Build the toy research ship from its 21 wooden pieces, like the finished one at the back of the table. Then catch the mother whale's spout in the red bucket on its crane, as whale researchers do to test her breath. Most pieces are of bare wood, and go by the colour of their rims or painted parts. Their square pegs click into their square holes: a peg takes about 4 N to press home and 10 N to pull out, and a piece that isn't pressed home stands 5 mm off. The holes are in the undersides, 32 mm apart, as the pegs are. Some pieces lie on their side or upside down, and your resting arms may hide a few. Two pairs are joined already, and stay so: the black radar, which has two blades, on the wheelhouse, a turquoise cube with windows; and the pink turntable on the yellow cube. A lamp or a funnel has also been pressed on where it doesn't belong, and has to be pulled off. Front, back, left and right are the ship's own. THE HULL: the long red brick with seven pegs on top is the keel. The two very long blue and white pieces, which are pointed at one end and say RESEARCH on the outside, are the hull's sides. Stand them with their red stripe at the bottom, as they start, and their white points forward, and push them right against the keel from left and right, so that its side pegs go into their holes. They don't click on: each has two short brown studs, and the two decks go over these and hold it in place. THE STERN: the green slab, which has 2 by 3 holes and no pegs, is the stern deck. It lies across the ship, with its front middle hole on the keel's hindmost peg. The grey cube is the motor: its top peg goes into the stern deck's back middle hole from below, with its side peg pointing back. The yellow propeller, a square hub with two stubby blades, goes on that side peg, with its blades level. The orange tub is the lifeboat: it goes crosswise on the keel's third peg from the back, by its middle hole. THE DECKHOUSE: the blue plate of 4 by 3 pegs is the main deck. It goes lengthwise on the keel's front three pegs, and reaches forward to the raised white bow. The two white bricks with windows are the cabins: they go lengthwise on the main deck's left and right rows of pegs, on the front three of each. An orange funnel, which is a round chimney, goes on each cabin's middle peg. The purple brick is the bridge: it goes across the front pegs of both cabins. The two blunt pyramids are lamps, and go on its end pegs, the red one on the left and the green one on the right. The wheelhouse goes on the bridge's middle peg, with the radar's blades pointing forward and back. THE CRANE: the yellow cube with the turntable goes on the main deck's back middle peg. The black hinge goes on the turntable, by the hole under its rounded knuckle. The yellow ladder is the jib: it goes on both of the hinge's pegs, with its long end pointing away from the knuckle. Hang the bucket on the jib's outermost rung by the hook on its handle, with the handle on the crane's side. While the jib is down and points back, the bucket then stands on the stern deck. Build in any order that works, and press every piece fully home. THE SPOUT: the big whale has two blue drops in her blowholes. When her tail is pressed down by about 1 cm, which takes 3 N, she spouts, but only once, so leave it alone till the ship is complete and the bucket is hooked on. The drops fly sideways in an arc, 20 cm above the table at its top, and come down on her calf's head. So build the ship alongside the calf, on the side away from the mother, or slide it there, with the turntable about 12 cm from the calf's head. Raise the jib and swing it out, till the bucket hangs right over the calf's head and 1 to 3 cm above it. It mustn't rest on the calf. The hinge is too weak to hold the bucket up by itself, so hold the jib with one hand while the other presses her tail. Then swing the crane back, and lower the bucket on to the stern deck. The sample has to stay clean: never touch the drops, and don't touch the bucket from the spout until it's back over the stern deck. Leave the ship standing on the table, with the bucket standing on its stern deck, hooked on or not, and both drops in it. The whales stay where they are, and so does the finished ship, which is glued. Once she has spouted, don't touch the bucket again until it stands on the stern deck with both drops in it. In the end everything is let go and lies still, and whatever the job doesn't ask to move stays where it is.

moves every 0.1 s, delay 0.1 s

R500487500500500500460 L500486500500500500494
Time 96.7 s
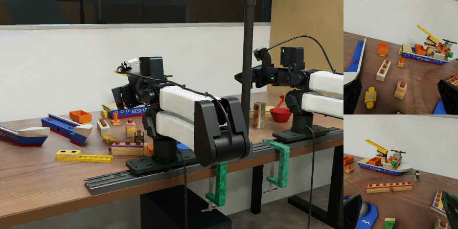C514 R568540574431503572571485569096 L469547522456513589586476546096

R500474499500500500460 L500473499500500500494
R501451500497501499460 L500450499497500499500
R503430501497502499473 L501429499496500500500
R504431504492504497485 L500427499491500499500
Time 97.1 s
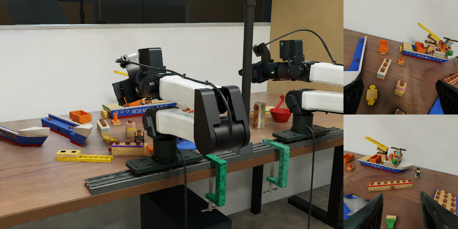C514 R568532574431512572570487570033 L469538522457522587585477548090

R506442506488505496500 L499435499486501499500
R507452508486507495500 L498444500483501498500
R508455509486508495500 L497446501482502499500
R509457509486509494500 L496449501483502499500
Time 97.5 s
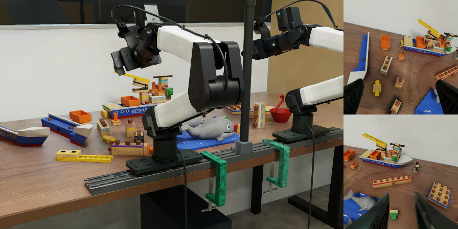C514 R569521574436531570572493569031 L470524521460542581584481551090

R509458510486510494500 L496450502483503499500
R510460511487510493500 L495454501483503499500
R510462512487510493500 L494456502483503499500
R510465511487510493500 L494461502483503499500
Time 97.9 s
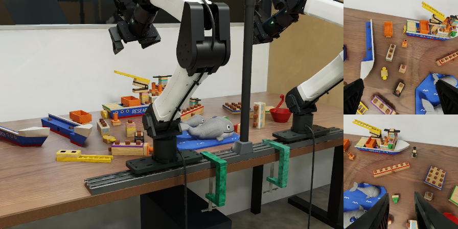C514 R572512575446555564576499565031 L470512520466565568584489553090

R509467511488510493500 L494463503484504498500
R509470510488510492500 L494468502484504498500
R511471510488510492500 L494470502484504497500
R511474510488510491500 L494475501485504497500
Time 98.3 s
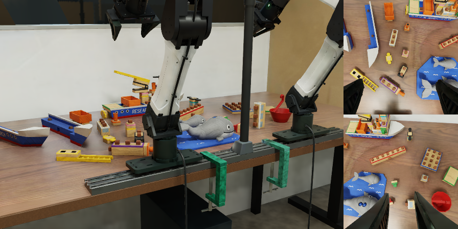C514 R575505576461576551582503558031 L471503519477585547586496550090

R511477510488509491500 L493482503493503500500
R507483509495507495500 L493488503499502503500
R504485508502505499500 L496490500502501503500
R504488503504504501500 L497491499502500503500
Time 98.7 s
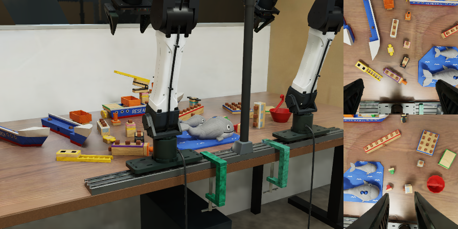C514 R576502579471586542585503553031 L470501520480589540588498548090

R503490502503503501500 L496492500502500503500
R503492502503503501500 L496492500502499502500
R502492502503502501500 L497494500
R502493502502502501500 L498497500
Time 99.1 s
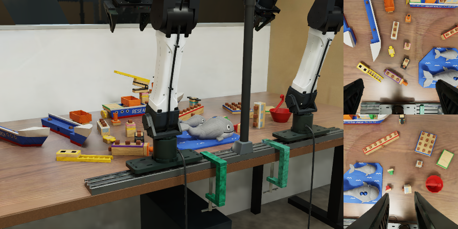C514 R577501579472586543586502552031 L469499520479588542588499548090

R501495501
R501498501
hold
hold
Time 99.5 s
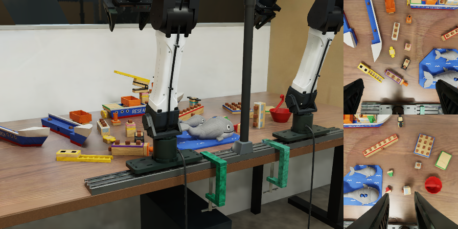C514 R577499579472585545586502551031 L469498520478588542588499548090

hold
hold
R497502504498501500525 L499501502500498499500
R493504507497503501525 L497502504500496498500
R487507513495505502512 L494508508499492496500
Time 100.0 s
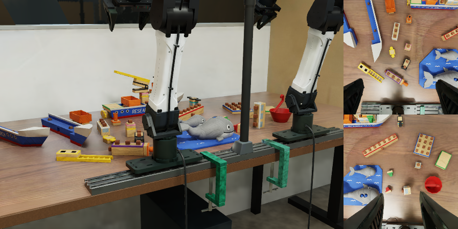C514 R577500580472585545587502550049 L469498520478588541587499549090

R483509517494507503500 L491513511499487494500
R476512522492509504500 L489519515499483492500
R470515525491511505500 L488525516498480491500
R474512519493510504500 L491524512497483491500
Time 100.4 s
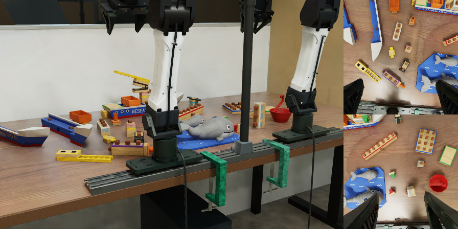C514 R573504586475589539591508542055 L466501524478590538581495558090

R474514518493511504500 L493525511497483492500
R471514519493511504500 L493524511498483493500
R469516520493512504500 L493525511498483493500
R468522520492512503500 L493527511497482493500
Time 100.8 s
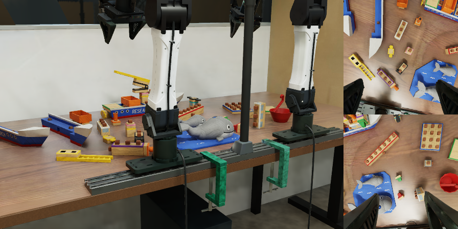C514 R563511594477592532595514528055 L462508528478592532568491572090

R468523518492513503500 L494528510497482493500
R468523518493513503500 L494528510497482493500
R467525516493513503500 L495528510497482493500
R467527515492514502500 L496529509497482493500
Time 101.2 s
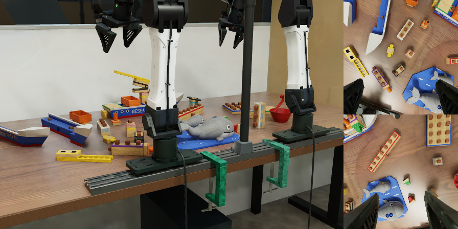C514 R555520600480595525598517513055 L459515531479594526554489583090

R467527513492513501500 L497529509497482494500
R467529512493513501500 L497530508497482494500
R467531510494513501500 L497531508497482495500
R468531509494514500500 L498531507497482495500
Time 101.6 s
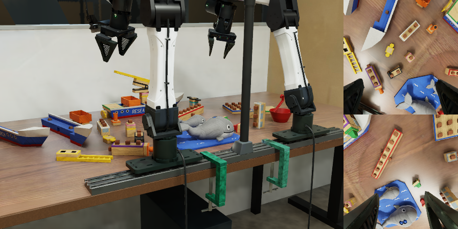C514 R547528604483597519599517500055 L457521533479595522540488591090

R469532507494514500500 L499531506496482495500
R469534507494514499500 L500531506496482496500
R470534505494513499500 L500532506496482496500
R470536504495513499500 L500533504496482496500
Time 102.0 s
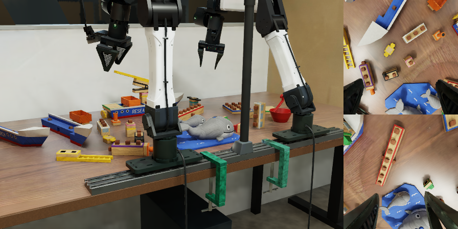C514 R537541607488598513597514483055 L455530536480597515520489597090

R471537502496513498500 L500533503496482497500
R472537501496512498500 L501532503496482497500
R473538499496512497500 L502533502496482497500
R474540498496513497500 L502533502496482498500
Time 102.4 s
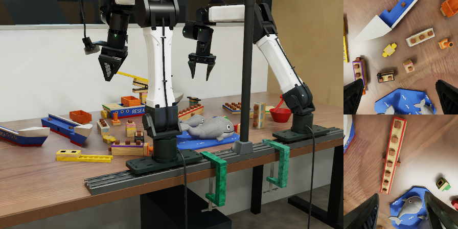C514 R531552608492599509595510471055 L453537537481598510505491599090

R474540498496513497500 L502533500495482498500
R475541496496512497500 L503535499495481498500
R476542495497512497500 L503537499495480499500
R479536494498510497500 L504533498495482499500
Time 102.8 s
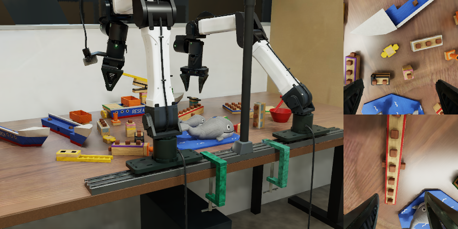C514 R524564608497600504591505458055 L452545538481598504487493599090

R481534493498510497500 L504536496495480499500
R481534493498510497500 L503539495495477500500
R485525495499507497500 L504544493494475501500
R490516495500504498500 L505547492494474501500
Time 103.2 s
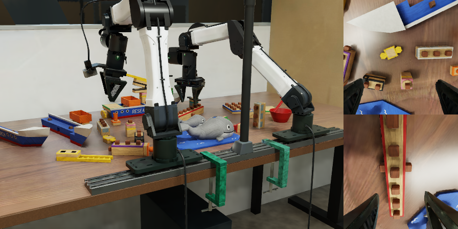C514 R520575606500600500586500448055 L452555538482598497467496594090

R493507496 L506544490494475502500
R494503497 L506539489494478502500
R494503497 L506533489495481502500
R494503497 L506524492496487502500
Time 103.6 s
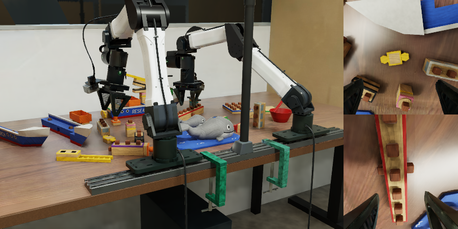C514 R519577606502600499584498445055 L451567537482598489445500584090

R495503497 L506521492497492502500
R497502498 L505520493497495501500
R500502499 L505520492496497500500
R501502500 L505519492496498500500
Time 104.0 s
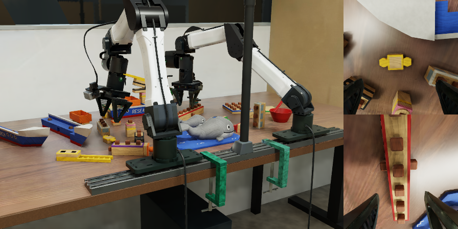C514 R517577605501600501584499446055 L451571536482598487438499578090

R501502500 L505519491496498500500
R501502500 L505519491496498500500
R501502500 L504518491496498500500
R501502500 L504517491496498500500
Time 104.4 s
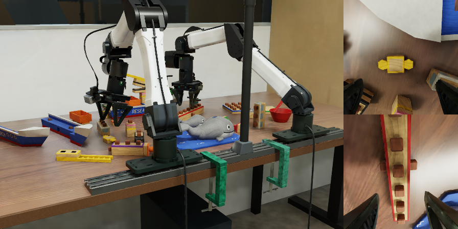C514 R517578605502600501584499446055 L451575536482597487437499577090

L505514491496498500500
L505512492496499500500
L505510493496499500500
L505510493497500500500
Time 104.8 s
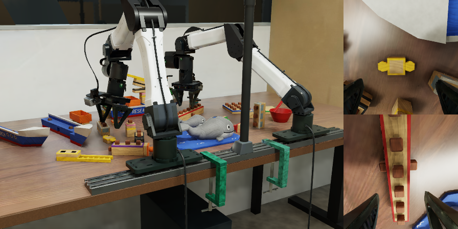C514 R517578605502600501584499446055 L451576535482597486436499577090

L505510493497500500500
L505509493497500500500
L504506494
L502504497
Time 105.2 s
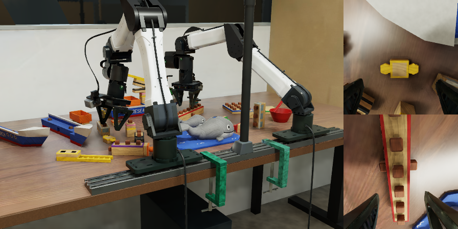C514 R517578605502600501584499446055 L452577533482597484436501577090

L502503499
L502501500
L502501501
hold
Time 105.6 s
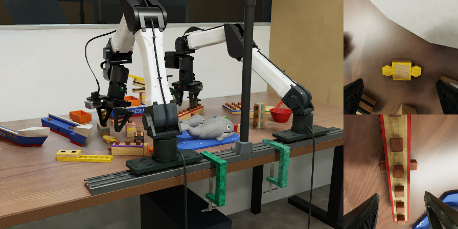C514 R517578605502600501584499446055 L452578533482597483435501576090

hold
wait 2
R499509500
R497516500
R499519499499500500500
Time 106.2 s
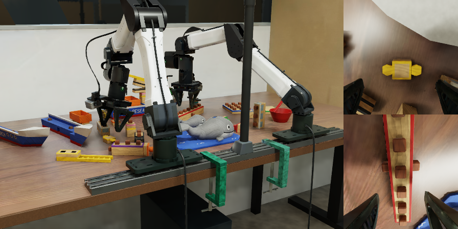C514 R517579606501600502584500446055 L452578533482597483436501577090

R501519497
R502515497
R501511497
R501507497
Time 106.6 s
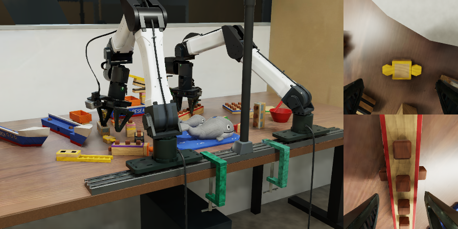C514 R516585606501600502584500446055 L452578533482597483436501577090

R501507497
R501509497
R501510497
R501510497
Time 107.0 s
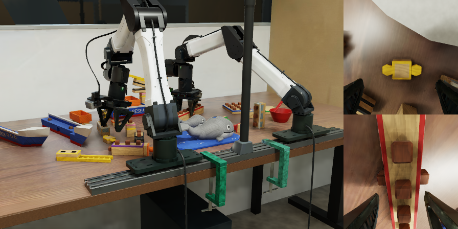C514 R516586606500600502584501446055 L452578533482597483436501577090

R501507497
R501505497
R501503497
R500502497
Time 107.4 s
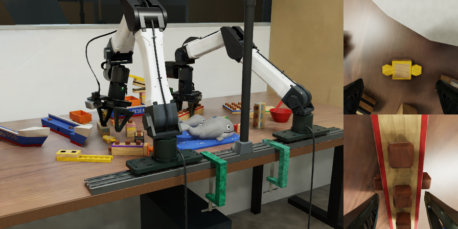C514 R517588606501600502584500446055 L452578533482597483436501577090

R500502497
R500501498
R500501498
R500501498
R500501498
R500500498
hold
R500500499500499500465
R500500499500500500465
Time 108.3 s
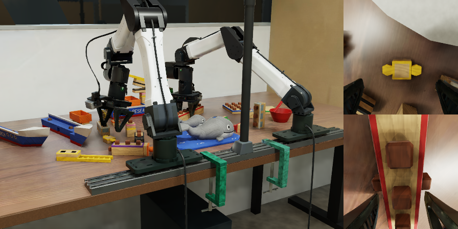C514 R517589606501600501584500446046 L452578533482597483436501577090

R500500499500500500484
R500499499500500500489
R500499499500500500489
R500499499500500500489
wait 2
R499492500
R499484500
R497470501
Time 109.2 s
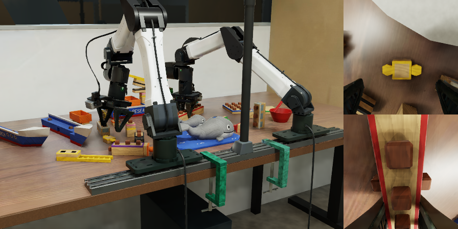C514 R518589605503600500584498447032 L452578533482597483436501577090

R493457503502502502490
R487458503504510505490
R487467498505517505490
R489481491503524503490
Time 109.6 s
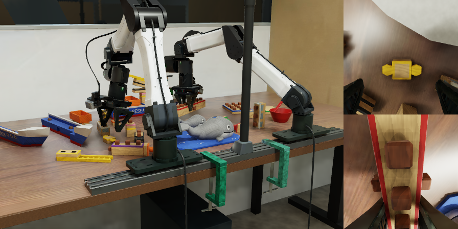C514 R518581604504600498582496443032 L452578533482597483436501577090

R490484489503527503490
R492489488503529503490
R493489489504530504490
R491488493506527505490
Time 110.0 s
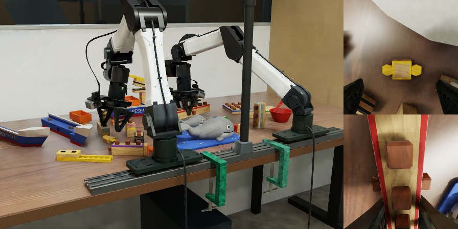C514 R517585598507600496567492426032 L452578533482597483436501577090

R491486496506522506490
R491485499506517506490
R492487503505512505490
R493489504505508504490
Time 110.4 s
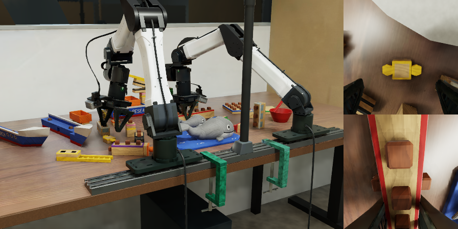C514 R516588595506600496551494414032 L452578533482597483436501577090

R494492505504505504490
R495494505504503503490
R495496505504503503490
R495499505504503502490
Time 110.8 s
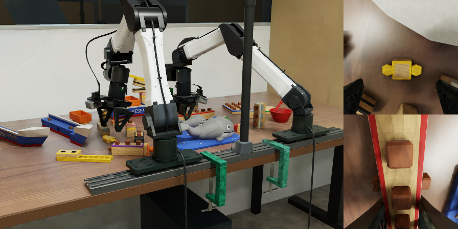C514 R515589595504600497549495413032 L452578533482597483436501577090

R496500505503502502490
R496500504503502502490
R496500504503502502490
R496500504502502502490
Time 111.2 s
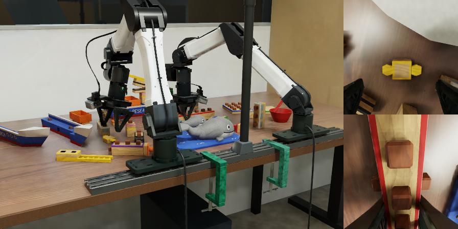C514 R515589595503600498548497413032 L452578533482597483436501577090

R496500505502502501490
R496500504502502501490
R496499505502502501490
R496500505502502502490
R496500505502502502490
R497498504501502501490
R497496504500502500490
R497496504
R495497505
R495498505
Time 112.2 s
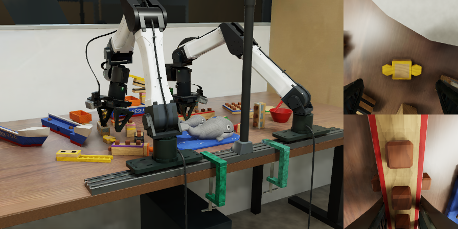C514 R515589595504600498548496412032 L452578533482597483436501577090

R495499505
R495499505
R495499505
R495499505
R495499505
R495499505
R496499505
R497499504
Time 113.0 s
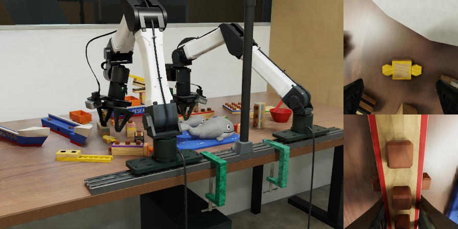C514 R515589595503600498547497412032 L452578533482597483436501577090

R499499502
hold
hold
R500499501500500500523
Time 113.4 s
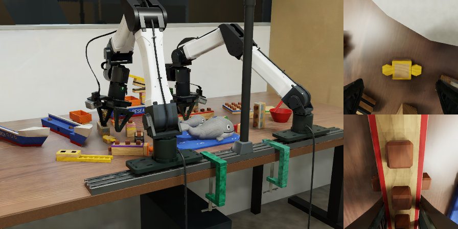C514 R514589596503600498547497412032 L452578533482597483436501577090

R500499501500500500523
R500499501500500500514
R500498501
R500498501
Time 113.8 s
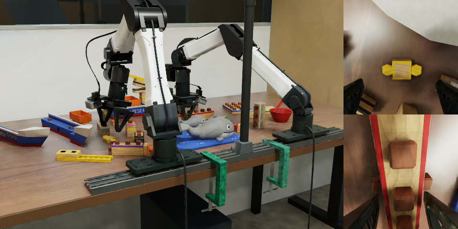C514 R514589596503600498547497412053 L452578533482597483436501577090

R499498501
hold
hold
R501497500
R500493500
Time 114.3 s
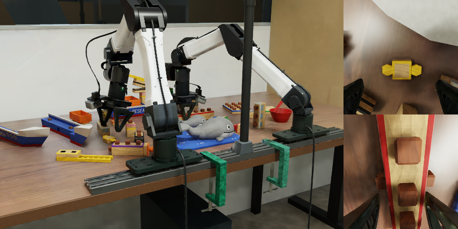C514 R513588596503600499547498412053 L452578533482597483436501577090

R500490500
R499488501
R500487500
R499485501
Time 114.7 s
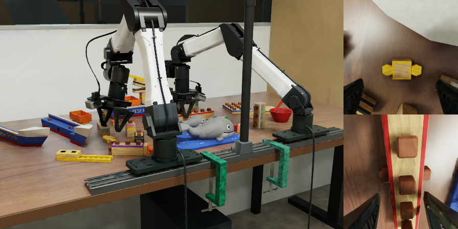C514 R513585596503600498547497412054 L452578533482597483436501577090

R500480501
R500476501
R504471503500495501500
R508467505500490501500
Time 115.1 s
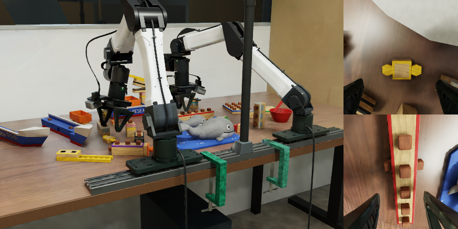C514 R513578596503600498547497412054 L452578533482597483436501577090

R513473510500482501500
R516478516501477502500
R519484516501474502500
R521485515501472502500
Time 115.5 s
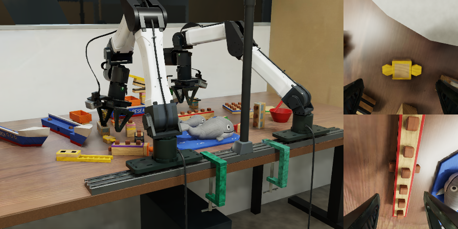C514 R517573600504600497562495422054 L452578533482597483436501577090

R522485512501470502500
R523483511502470503500
R521481512502470504500
R522481512503470503500
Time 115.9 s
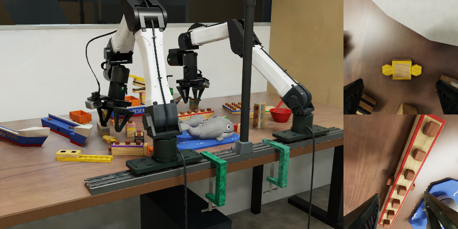C514 R523574603505600496579494439054 L452578533482597483436501577090

R522483511502469503500
R522484510502469503500
R522484510502469503500
R522484509503469503500
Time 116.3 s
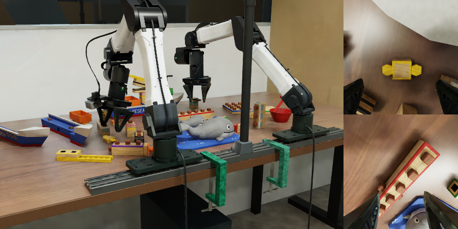C514 R531573607504600496594495467054 L452578533482597483436501577090

R523484508503469503500
R523484508503469503500
R524484508503470503500
R524485508503470503500
